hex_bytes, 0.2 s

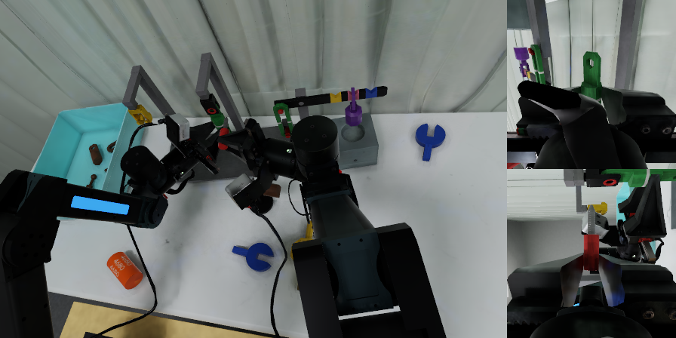R -172 459 338, -90 1 43, 1 100 -2, 16. L -222 545 447, 74 0 67, -67 1 74, 26. Camera 705, -22 84 50, 97 26 0

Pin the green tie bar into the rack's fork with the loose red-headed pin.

8388688EB800800800FFF8037FD803800800800FFF
